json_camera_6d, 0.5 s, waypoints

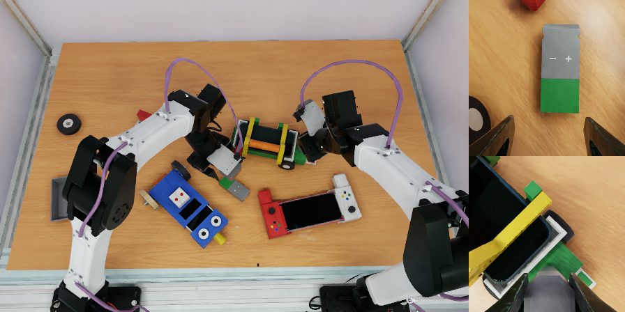R 181 -39 864, -28 -4 96, 85 -48 23, 30. L -32 36 874, 37 60 71, -62 73 -29, 52. Camera 863, 1 -40 -92
{"right": {"position": [0.181, -0.039, 0.864], "rotation": [-0.456, -0.875, -0.166, 0.845, -0.483, 0.228], "gripper": 0.030}, "left": {"position": [-0.032, 0.036, 0.874], "rotation": [0.691, 0.335, -0.641, -0.622, 0.727, -0.290], "gripper": 0.052}}

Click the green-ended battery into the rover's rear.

{"right": {"position": [0.181, -0.039, 0.864], "rotation": [-0.456, -0.875, -0.166, 0.844, -0.484, 0.230], "gripper": 0.015}, "left": {"position": [-0.021, 0.066, 0.896], "rotation": [0.691, 0.318, -0.649, -0.622, 0.719, -0.309], "gripper": 0.052}}
